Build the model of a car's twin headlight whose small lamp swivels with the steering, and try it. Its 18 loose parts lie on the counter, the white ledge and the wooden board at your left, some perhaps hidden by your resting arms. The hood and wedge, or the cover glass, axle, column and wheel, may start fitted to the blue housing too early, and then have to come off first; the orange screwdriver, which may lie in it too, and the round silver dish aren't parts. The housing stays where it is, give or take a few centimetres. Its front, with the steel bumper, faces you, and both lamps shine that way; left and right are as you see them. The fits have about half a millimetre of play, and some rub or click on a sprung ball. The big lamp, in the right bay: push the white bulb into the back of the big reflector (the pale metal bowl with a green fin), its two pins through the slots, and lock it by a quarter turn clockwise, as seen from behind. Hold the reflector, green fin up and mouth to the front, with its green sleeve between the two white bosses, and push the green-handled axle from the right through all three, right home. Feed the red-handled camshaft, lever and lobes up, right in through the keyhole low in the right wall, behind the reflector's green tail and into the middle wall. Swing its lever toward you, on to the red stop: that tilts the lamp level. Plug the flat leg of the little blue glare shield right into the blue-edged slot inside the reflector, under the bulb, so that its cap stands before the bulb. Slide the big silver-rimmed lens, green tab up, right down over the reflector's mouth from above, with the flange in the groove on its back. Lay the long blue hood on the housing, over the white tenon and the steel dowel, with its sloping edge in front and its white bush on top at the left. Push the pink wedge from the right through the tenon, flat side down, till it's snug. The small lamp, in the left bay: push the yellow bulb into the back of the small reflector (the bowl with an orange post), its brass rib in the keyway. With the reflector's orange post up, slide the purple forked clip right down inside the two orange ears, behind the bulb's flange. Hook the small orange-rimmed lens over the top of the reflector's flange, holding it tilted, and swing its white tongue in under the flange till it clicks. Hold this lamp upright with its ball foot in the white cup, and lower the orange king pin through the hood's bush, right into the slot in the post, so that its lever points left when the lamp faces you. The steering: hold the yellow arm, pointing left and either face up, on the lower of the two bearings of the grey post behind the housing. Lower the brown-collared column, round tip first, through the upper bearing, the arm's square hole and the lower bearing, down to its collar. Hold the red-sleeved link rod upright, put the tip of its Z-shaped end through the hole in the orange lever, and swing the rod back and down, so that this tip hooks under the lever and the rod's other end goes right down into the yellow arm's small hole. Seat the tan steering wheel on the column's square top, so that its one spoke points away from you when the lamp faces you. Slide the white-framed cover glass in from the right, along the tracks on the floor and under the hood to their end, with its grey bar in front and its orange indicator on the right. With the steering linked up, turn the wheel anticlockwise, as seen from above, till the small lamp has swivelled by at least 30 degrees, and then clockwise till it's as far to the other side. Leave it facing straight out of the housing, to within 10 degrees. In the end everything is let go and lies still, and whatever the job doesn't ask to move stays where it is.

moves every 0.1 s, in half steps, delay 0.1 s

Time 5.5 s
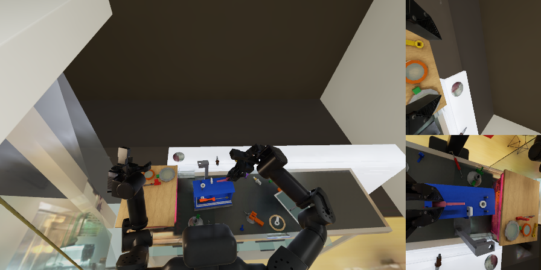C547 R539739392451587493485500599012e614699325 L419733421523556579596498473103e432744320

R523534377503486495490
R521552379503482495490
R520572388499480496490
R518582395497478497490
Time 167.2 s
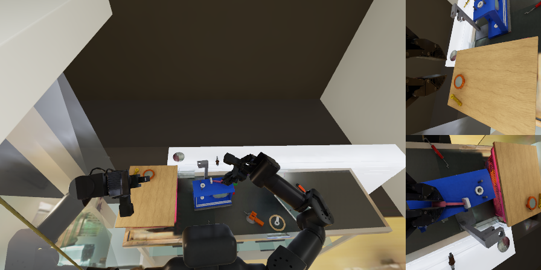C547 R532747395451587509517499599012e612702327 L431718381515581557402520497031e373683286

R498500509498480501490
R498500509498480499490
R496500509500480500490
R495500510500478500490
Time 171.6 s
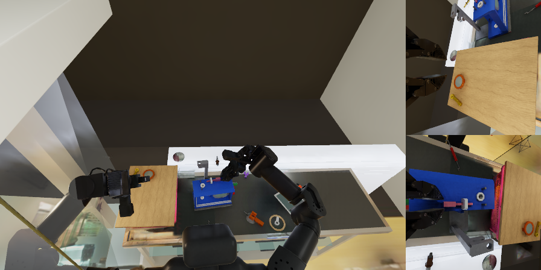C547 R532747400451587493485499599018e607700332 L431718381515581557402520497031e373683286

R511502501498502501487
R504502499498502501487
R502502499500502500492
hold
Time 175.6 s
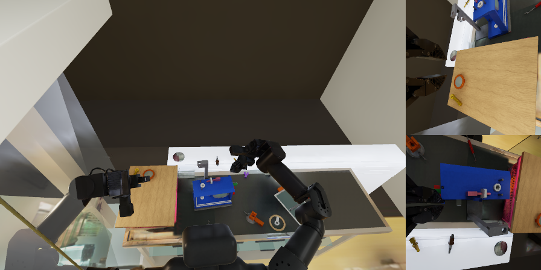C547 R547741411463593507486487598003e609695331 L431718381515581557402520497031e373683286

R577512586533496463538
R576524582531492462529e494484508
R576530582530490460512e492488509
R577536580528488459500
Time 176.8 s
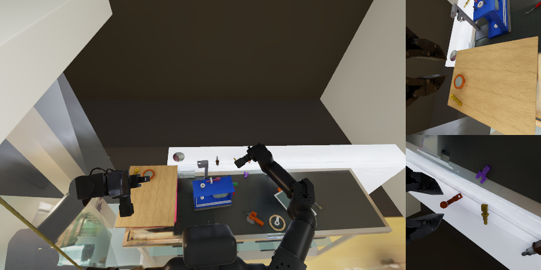C547 R586762452519582554446463576040e600696337 L431718381515581557402520497031e373683286

hold
hold
R503512512
R506524519
R507528519
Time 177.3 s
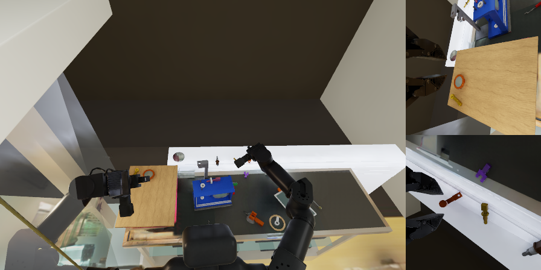C547 R586763454519582554446463576040e599697338 L431718381515581557402520497031e373683286

R505518509
R504514507
R505514509
R504518507
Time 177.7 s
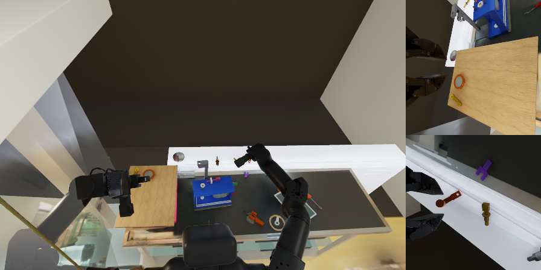C547 R587766457520582554446463576040e595698340 L431718381515581557402520497031e373683286

R502516508
R501510504
R501510504
R502512506
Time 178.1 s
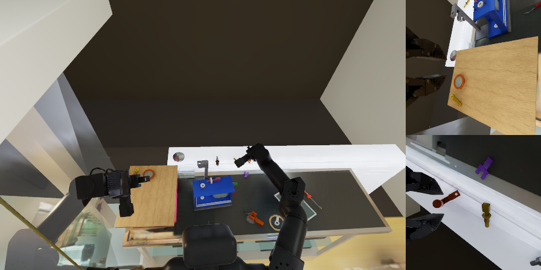C547 R588769458520582554446463576040e592699341 L431718381515581557402520497031e373683286

R501512504
R501506502
R501504502
R500504500500500500460
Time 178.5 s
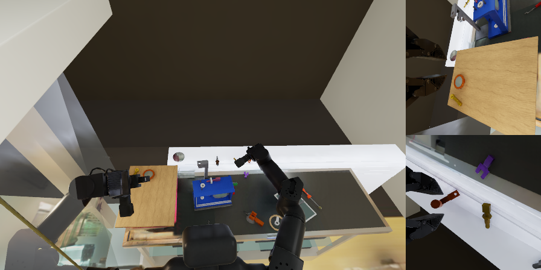C547 R588770459520582553446463576040e591699342 L431718381515581557402520497031e373683286

R500502500500500500460
R500502500500500500470
R499502498500500500483
R499502498500500500483
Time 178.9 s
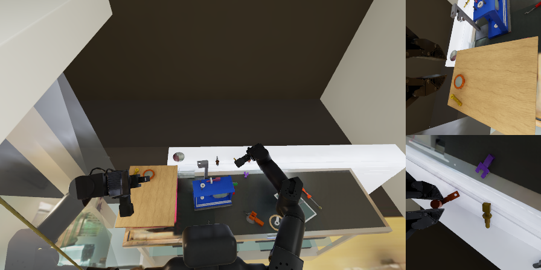C547 R588770459520582554446463576018e590699342 L431718381515581557402520497031e373683286

R499502498500500500483
hold
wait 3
R500478500
R501454502
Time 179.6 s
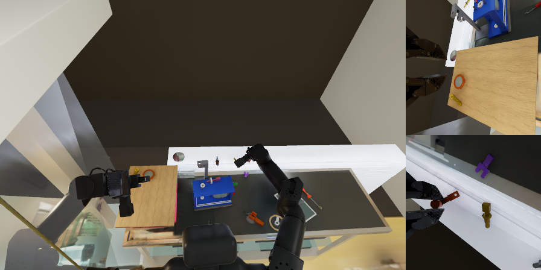C547 R588770459520582553446464576018e591699342 L431718381515581557402520497031e373683286

R500436506
R498430509
R482432495499502504490
R468432482496502507490
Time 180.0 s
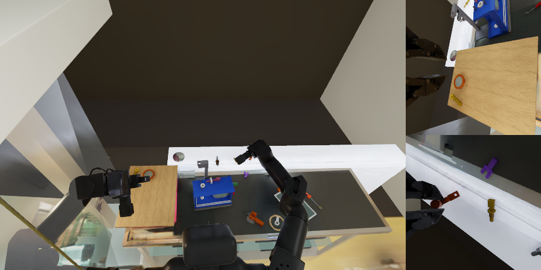C547 R588761457520583552447465577018e593695341 L431718381515581557402520497031e373683286

R439428463493504512490
R424424447490506515490
R408426441489504518490
R410432441486506517490
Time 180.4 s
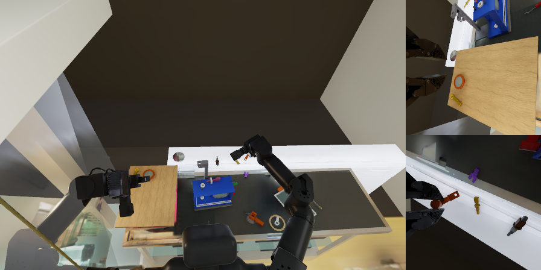C547 R575749447515589543453468582018e597691339 L431718381515581557402520497031e373683286

R409438439486506517490
R405440438487506518490
R404444434485506519490
R404446434484506517490
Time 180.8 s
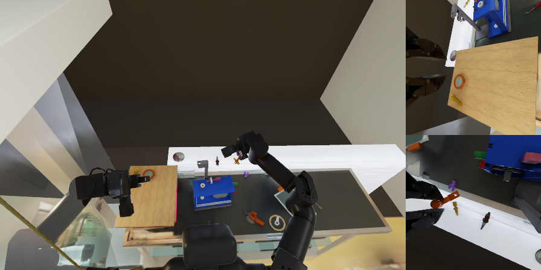C547 R557739433505595530462474589018e597687339 L431718381515581557402520497031e373683286

R402448435486506517490
R400452435487506518490e481466507
R401456433485506519490e481460507
R408456433486508517490
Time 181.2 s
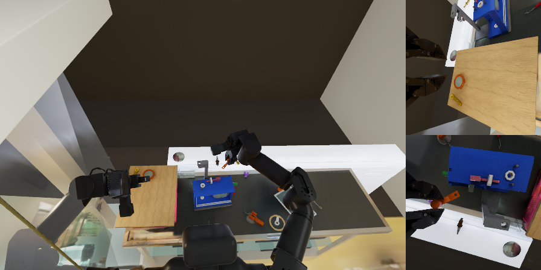C547 R538732417493598516470482594018e594684341 L431718381515581557402520497031e373683286

R405462430486508517490
R400466429484506517490
R400472427482506518490e467472509
R400478427483506520490e467474509
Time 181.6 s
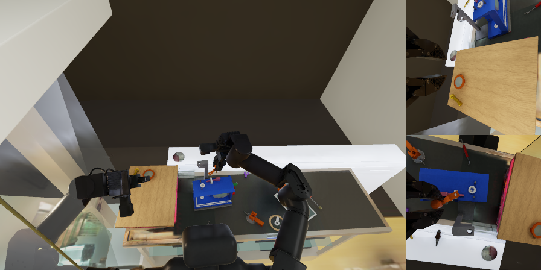C547 R518726402482598503478493597018e589680343 L431718381515581557402520497031e373683286

R424492447489506513490
R440508457493504510490
R466532476495502506490
R488546493
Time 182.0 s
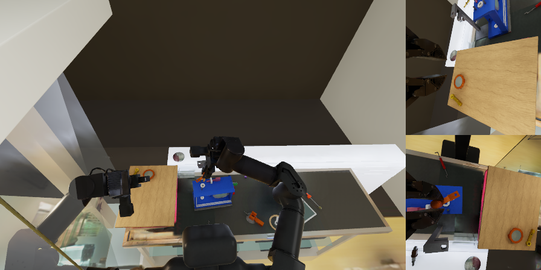C547 R504727391473596496483499598018e584680345 L431718381515581557402520497031e373683286

R498530501
R501508502e504496499
R499496504e503488497
R502494508
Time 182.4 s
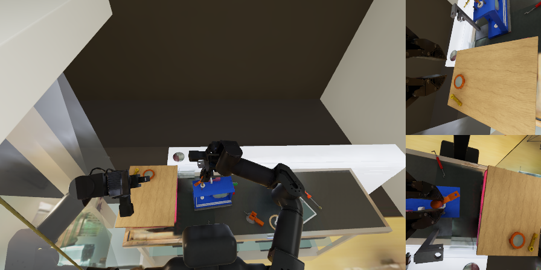C547 R503733390472596494482501598018e584683345 L431718381515581557402520497031e373683286

R502494508
R502494506
R501494504
R499496502
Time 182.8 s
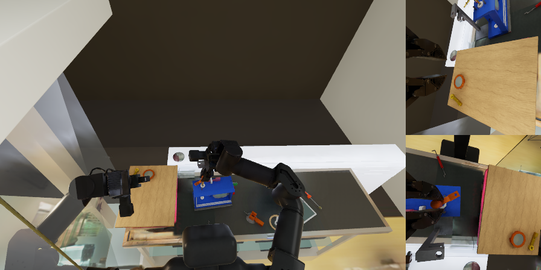C547 R503733390472596495482500598018e584682345 L431718381515581557402520497031e373683286

hold
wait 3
R500500500498502499490
R500502500
R499504498
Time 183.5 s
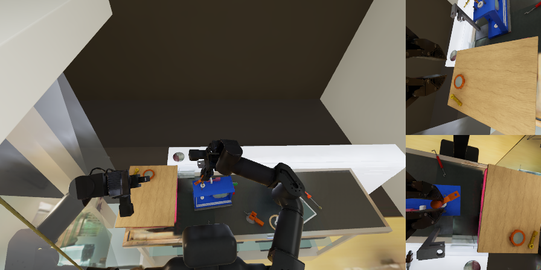C547 R503732391472596495483500599018e584681345 L431718381515581557402520497031e373683286

R501506498
R501506498
R501510498
R502514499
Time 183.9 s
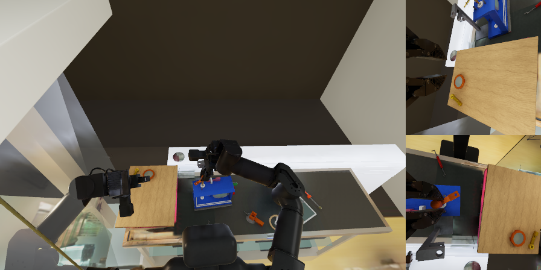C547 R503733391473596495483500599018e584682345 L431718381515581557402520497031e373683286

R502512499
R502510499
R500508500
R502508499
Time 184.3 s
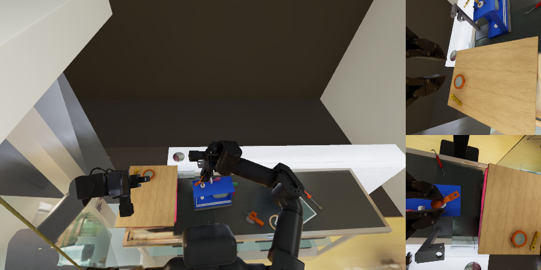C547 R503734391473596495483500599018e584682345 L431718381515581557402520497031e373683286

R502506499
R502506499
R500512500
R500516500
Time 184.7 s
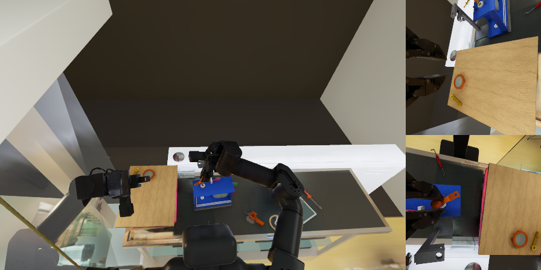C547 R503735391473596495483500599018e584683345 L431718381515581557402520497031e373683286

R501516498
R501510498
R502506499
R501506502
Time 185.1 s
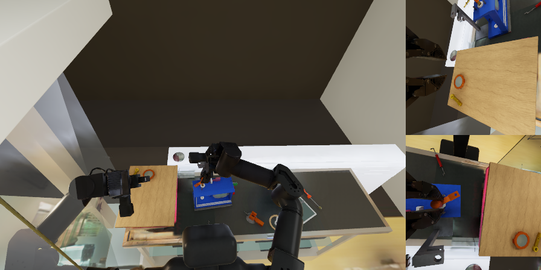C547 R503737391473596495483500599018e584684345 L431718381515581557402520497031e373683286

R501508502
R502508499
R502508499
R502506499
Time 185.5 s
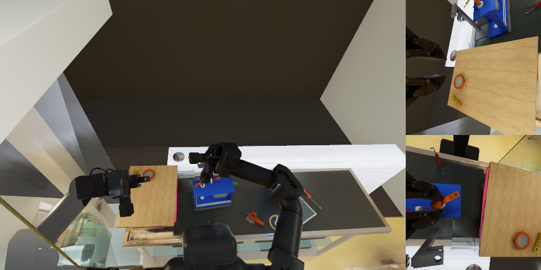C547 R503738391473596495483500599018e584685345 L431718381515581557402520497031e373683286

R502506499
R502512499
R502516499
R499518498
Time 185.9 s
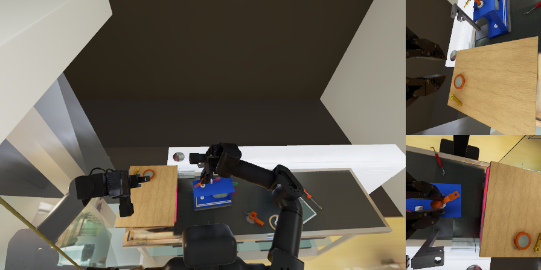C547 R504739391473596495483500599018e584685345 L431718381515581557402520497031e373683286

R500516500
R500516500
R500516500
R500516500
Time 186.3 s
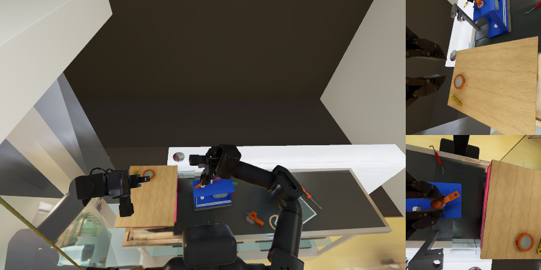C547 R504742391473596495484501599018e585687345 L431718381515581557402520497031e373683286

R500516500
R500514500
R500510500
R500508500
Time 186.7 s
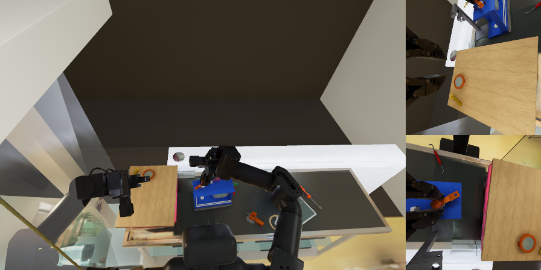C547 R504744391473596495484501599018e585688345 L431718381515581557402520497031e373683286

R502506499
R502506499
R501506498
R501506498
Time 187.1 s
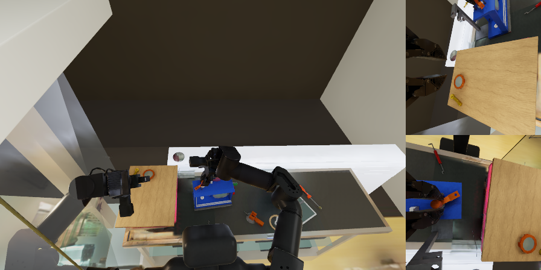C547 R504745391473596495483500599018e585689345 L431718381515581557402520497031e373683286

R501506498
R502506499
R502506499
R501506498
R501506498
R502506499
R502506499
R501506498
R501506498499500498514 L496514514494488493500
R502506499499500498514 L494528529485478485500
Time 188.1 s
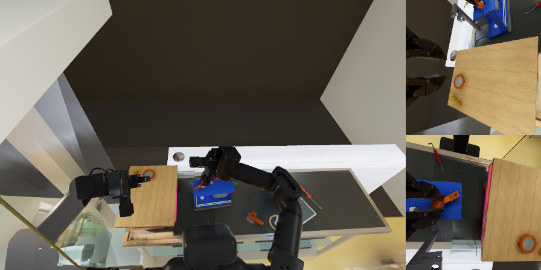C547 R504745391472596495483500599018e585688345 L431718382515581557402521495031e373683287

R506484500500500500512 L489552541474466481500
R509454504501500502505 L485562550467456480500
R512442505 L488568551464454483540
R512444507 L490568551465454487540
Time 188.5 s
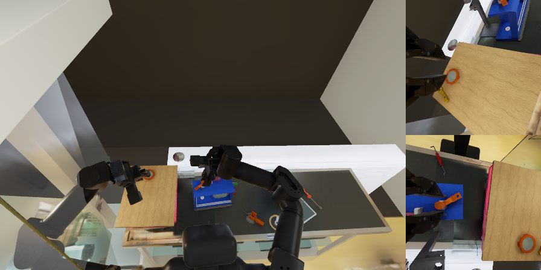C547 R505741390473596494483501599030e586687344 L428727391513588545412531465036e375683295

R537454506 L490566551466452491540
R562464507 L490566551465452494533
R593466506 L490564551466452497522
R612464505 L490564551465450500512
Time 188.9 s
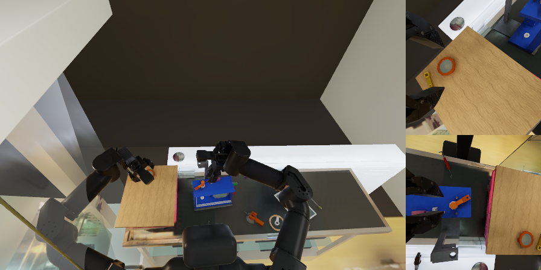C547 R514733391472596495483501599030e593683341 L425739402506596526433523429084e383682310

R623476506 L492564552467450501500e570518590
R624490506 L493566554468450505500e582524591
R624514504e574494439 L498556544474458503500
R621528502e566498439 L502546535480466504500
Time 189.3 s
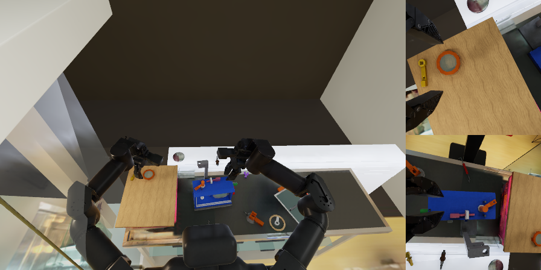C547 R538730392472596495482500598030e608682331 L422751412499600504464504407092e396685327

R620542505 L499526519490482503500
R616552504 L504512505
R596554501
R575546501
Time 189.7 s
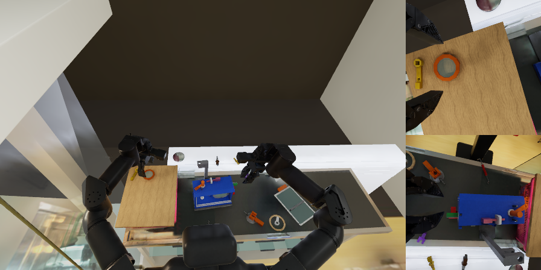C547 R561739392472596495482500598030e619684321 L423755416498600498474498403092e404686333

R540524501
R515508500 Le502490501
Le502490501
L496496501
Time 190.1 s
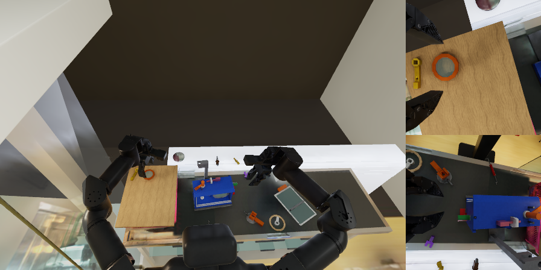C547 R568744392472596495483500599030e622686317 L423756415498600498474497403092e404686333

hold
hold
hold
hold
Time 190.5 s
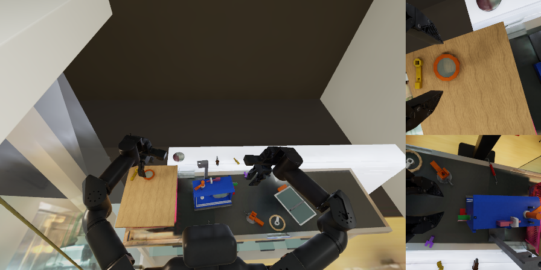C547 R568744392472596495483500599030e622686317 L423755416498600498474497403092e404685333

hold
hold
L498518501499498498500
L496534501499496498500
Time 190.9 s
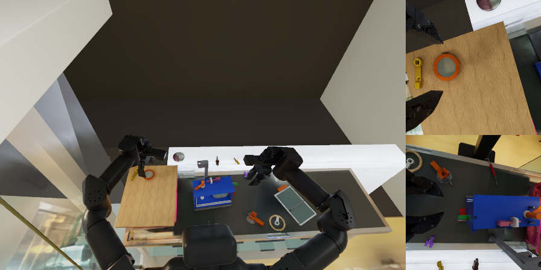C547 R568744392472596495483500599030e622686317 L423755416498600498475498403092e404686333

L493540498
L497528497499498498500
L499522498
L499522498
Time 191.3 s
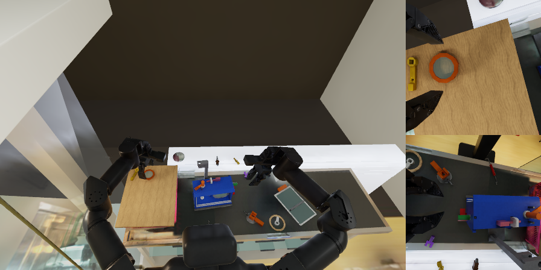C547 R568743392472596495483500599030e622686317 L422761416499600498476498403092e404688333

L501520498
L499518498
L499512498
L499512498
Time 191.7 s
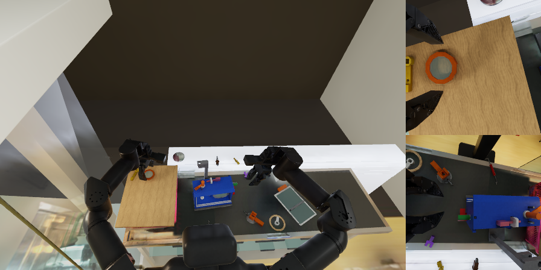C547 R568743392472596495483500599030e622686317 L422764416500600498477498403092e403689333

L499514498
L499516498
L499512498
L499508498
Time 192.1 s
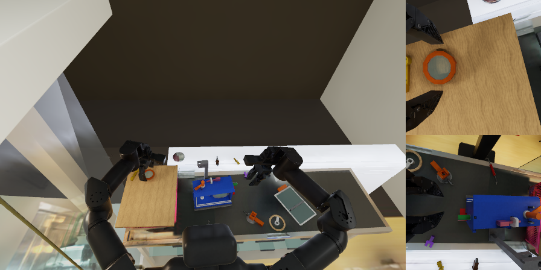C547 R568743392472596495483500599030e622686317 L422766416500600498477498403092e404690333

L502504499498500501460
L502504499498500501460
L501504498500502500460
L499504498500502500460
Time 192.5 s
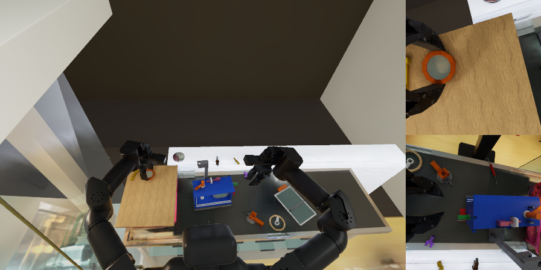C547 R568743392472596495483500599030e622686317 L422766416499600498477498403068e404690334

L499504498498500501460
L499504498498500501460
hold
hold
